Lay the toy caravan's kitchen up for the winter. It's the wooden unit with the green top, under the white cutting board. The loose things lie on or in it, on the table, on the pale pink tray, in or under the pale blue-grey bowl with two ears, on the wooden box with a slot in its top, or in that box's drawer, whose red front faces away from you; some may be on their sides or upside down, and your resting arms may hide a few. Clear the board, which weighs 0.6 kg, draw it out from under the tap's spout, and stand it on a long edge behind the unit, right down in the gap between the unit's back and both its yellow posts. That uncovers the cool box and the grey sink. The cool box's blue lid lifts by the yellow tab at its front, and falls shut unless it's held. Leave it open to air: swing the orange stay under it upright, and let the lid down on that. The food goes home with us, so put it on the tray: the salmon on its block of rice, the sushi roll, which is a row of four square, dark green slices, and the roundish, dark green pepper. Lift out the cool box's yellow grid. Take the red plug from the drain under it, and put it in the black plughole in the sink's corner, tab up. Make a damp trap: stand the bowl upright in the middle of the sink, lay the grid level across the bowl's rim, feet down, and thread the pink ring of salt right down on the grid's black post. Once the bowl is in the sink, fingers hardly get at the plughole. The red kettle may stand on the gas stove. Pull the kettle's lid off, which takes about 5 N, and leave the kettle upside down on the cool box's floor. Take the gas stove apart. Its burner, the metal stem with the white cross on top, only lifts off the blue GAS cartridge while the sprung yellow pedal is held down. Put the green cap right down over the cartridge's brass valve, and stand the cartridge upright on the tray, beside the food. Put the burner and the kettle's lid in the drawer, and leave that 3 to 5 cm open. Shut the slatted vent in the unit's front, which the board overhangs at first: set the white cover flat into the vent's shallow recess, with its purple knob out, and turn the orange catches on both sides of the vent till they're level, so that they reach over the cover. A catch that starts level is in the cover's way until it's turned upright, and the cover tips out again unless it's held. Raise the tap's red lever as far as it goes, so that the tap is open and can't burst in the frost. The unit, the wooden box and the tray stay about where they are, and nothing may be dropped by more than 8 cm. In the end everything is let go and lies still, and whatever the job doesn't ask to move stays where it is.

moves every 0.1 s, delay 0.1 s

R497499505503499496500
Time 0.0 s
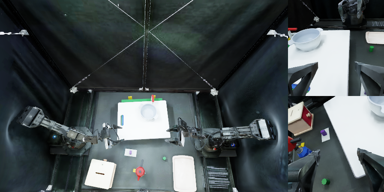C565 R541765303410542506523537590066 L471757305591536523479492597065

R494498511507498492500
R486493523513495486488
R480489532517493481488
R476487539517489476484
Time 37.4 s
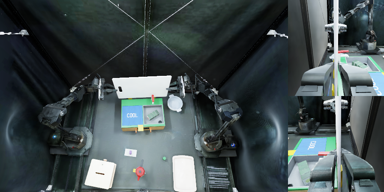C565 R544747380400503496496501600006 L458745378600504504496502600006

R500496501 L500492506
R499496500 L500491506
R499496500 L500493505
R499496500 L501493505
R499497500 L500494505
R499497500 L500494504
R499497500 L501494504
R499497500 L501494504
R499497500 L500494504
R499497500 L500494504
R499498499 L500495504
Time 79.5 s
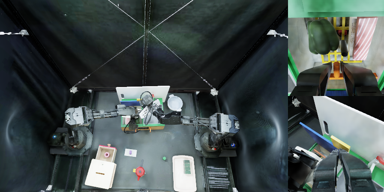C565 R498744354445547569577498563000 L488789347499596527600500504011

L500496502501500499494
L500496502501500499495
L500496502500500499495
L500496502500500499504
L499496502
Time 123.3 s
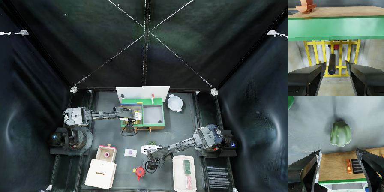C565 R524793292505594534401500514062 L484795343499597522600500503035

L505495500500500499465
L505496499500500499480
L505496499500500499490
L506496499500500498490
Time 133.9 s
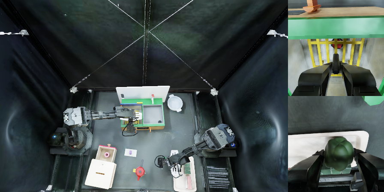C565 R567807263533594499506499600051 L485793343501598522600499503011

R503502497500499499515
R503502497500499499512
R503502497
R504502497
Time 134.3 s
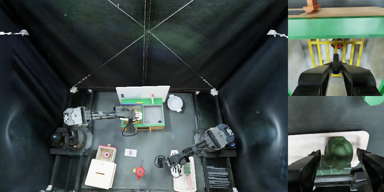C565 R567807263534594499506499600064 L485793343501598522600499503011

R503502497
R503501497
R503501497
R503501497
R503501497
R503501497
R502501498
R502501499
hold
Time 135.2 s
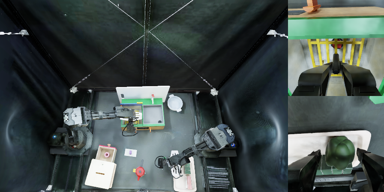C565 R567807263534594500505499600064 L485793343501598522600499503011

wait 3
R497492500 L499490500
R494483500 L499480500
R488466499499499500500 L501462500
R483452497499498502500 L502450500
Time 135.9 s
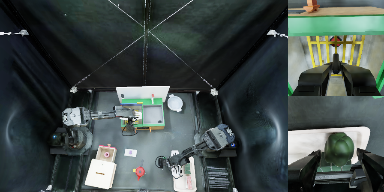C565 R568805263536593501504498600064 L484790343500598522600499503011

R498442490499494503500 L507445493500504500490
R514437483499490503500 L511446487500507500490
R524441478499487503500 L526456465500517499490
R526447477499487502500 L538467447500525499490
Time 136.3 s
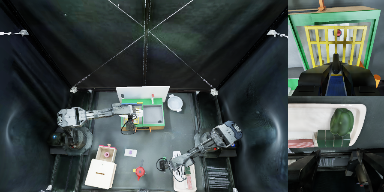C565 R571785258536593504493498600064 L488771339501597522600500495011

R519460484499491502500 L546481434500530499490
R513471488499494502500 L548493430500531500490
R504482493498498503500 L548504432500531501490
R500489495 L548509433500532501490
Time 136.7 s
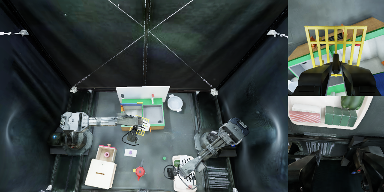C565 R578775254536593508484498599064 L501765318510597521593499462011

R496493497 L542530442500532501490
R495494497 L536548449499533500490
R496495497 L529562461499531500490
R496495497 L523567470500528500490
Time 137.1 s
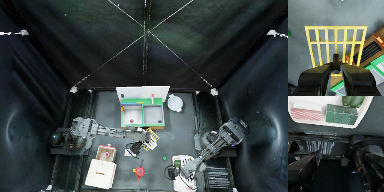C565 R578774254535593508484498599064 L514776298517597515569499428011

R496495497 L512561481500519501490
R496494498 L506552488500511501490
R496494497 L501537494500505501490
R495494497 L499527497
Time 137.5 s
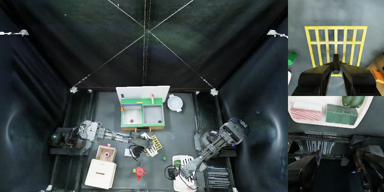C565 R578774254535593508484498599064 L519794293521597511553498415011

R496495497 L497517498
R495494497 L497510499
R495494497 L497507499
R496495497 L497507499
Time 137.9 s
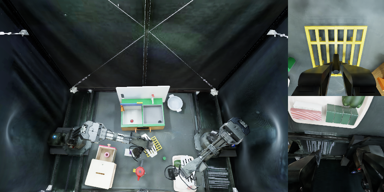C565 R578774254535593508484498599064 L519798292521597511552498415011

R496495497 L497506499500501502517
R496495497 L497507499500501502517
R496494498 L497506499500501502514
R496494498 L498506499
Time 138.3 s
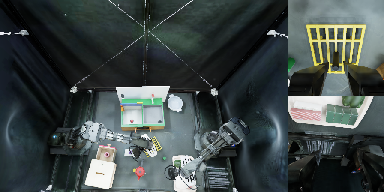C565 R578774254535593508484498599064 L519798292521597510551498414026

R496495497 L498506499
R496495497 L498505500
R496495497 L498504499
R496495497 L498504500
R496495497 L498504499
R496495497 L498504499
R496495498 L498504500
R496494498 L498504499
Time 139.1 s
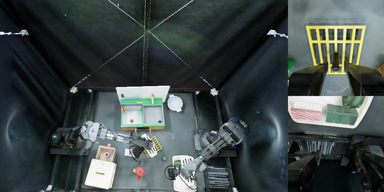C565 R578774254535593508484498599064 L519798292521597510551498414028

R496495497 L499503500
R496495497 L499502500
R496495497 L499502500
R496494498 L499502500
R496494498 L499502500
R496495497 L499502500
R496495497 L499502500
R496495497 L499502500
R496495497 L499502500
R496495497 L499502500
R489495504500500503500 L497493499
R482495511500501504500 L496483499
R467495524501501506495 L488466495500497500500
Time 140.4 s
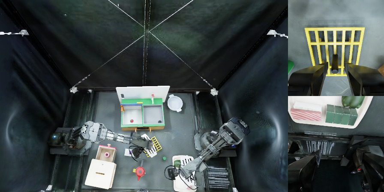C565 R577774255534594508483497599064 L518799292518598511551500414028

R455496535502502508495 L482451491499495499500
R445497545504502509491 L459455486496487500500
R439497551504502510494 L438468483494479502500
R436497554504502511492 L427476480493475503507
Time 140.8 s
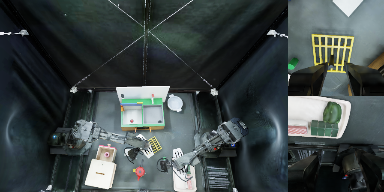C565 R564774267528595511484493598056 L508787289515598510560499420028

R435497555505503511494 L424480480492475504507
R436497555505502511492 L423483480492475505507
R435497556505502511494 L422484482492475505500
R436496557505502511492 L422486482492475505505
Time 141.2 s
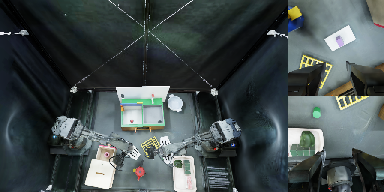C565 R543775285518597516486486598046 L483780282508600504583496444036

R436496558505502511494 L423486481492475505500
R435496558505502512492 L430488483493477505500
R436495558505502512494 L437491485494480506500
R436497559505502512492 L454494489496485504500
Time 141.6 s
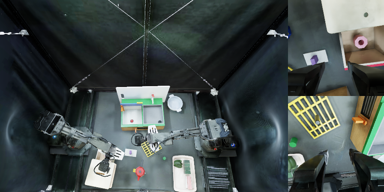C565 R519776305506597522489479597034 L455774274502600495597497474040

R437499559506502512494 L467497492497489504500
R437503559506502512492 L482500496498494503500
R439506558506502512494 L492502498499497502500
R445507553505502512493 L498503500
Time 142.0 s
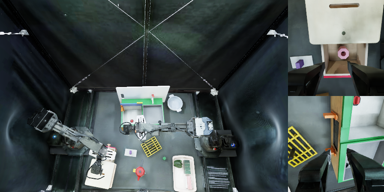C565 R498780324496596527492473596024 L448772272500600492598498482040

R451505548505502511500 L499503500
R463499537504502509500 L499503500
R473496529503501507500 L499503499
R483491518502501506500 L499502499
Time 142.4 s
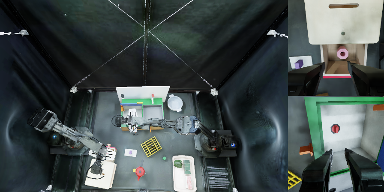C565 R486785334490595530495469595020 L447772272500600492598498482040

R491488513502501505500 L499503500
R494486510501501504500 L499503500
R495487509501501504500 L500502500
R496487508501501504500 L500502500
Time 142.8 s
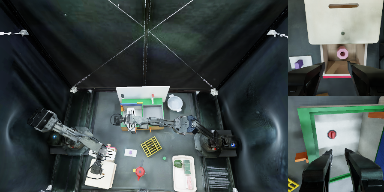C565 R484786336489595531496469595020 L447772272500600492598498482040

R496487508501501504500 L499502499
R497487508501501504500 L499502499
R497487508501501504500 L499503500
R497487508501501504500 L500503500
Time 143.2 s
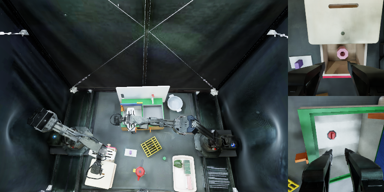C565 R484786336488594531496469595020 L447772272500600492598498482040

R498488509501501503500 L500503500
R498487508501501503500 L499503499
R498487508501501503500 L499503500
R498487508501501503500 L500502500
R498487508501501503500 L500502500
R498495509499501503500 L496510504
R498503510496501503500 L493518509
R499514511493501503500 L491526514500499500505
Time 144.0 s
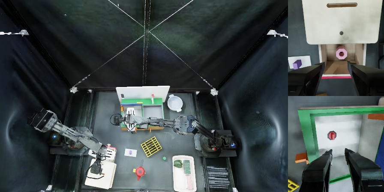C565 R483786336488595530496470595020 L446774273500600493598499482040

R500522513492502502500 L490531517500499500505
R500524512490502502500 L493535511
R499524510490501502500 L496538506
R499522509490501502500 L498537502
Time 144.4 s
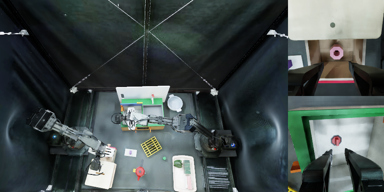C565 R484796338488598519496480598020 L443783277501600492598498482044

R499519508490502502500 L498534500
R498515505492501502500 L499529500
R497510504494501503500 L498526500
R497500505497501503500 L498523500
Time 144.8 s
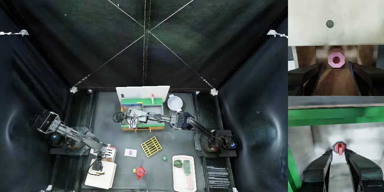C565 R484806338489599508497492600020 L444794277501600492598497483044

R497498505499501503500 L497521499
R497497504 L496515500
R497497504 L495510501
R498497505 L495507501
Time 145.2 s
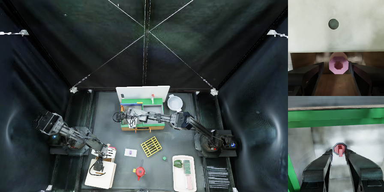C565 R484806338488599506497494600020 L444798277502600492599497483044

R498497505 L495507502
R498497505 L495506501
R498497505 L495506502
R498496505 L496506501
R498496505 L496506501
R498496505 L496506501
R498497505 L496506501
R498496505 L496506501
R498496505 L496506501
R498496505 L496505501
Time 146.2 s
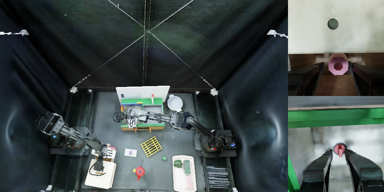C565 R484806338488599506497493600020 L444799277501600492599497483043

R498496505 L496504501
R498496505 L497503501
R498497505 L497503501
R498496505 L497503501
R497496505 L497503501
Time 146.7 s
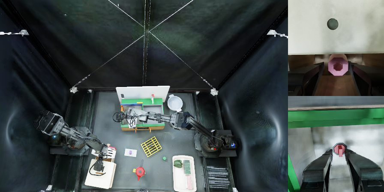C565 R484806338488599506497493600020 L444799277501600492599498483043

R497496505 L497502501
R498497505 L497502501
R498498505 L497502501
R498497505 L497502501
R498496505 L497502501
R498497505 L497502501
R498496505 L498502500
R498496505
R498496505
R498497505
R497496506 L499501500500500501460
R497495508 L499501500500500501460
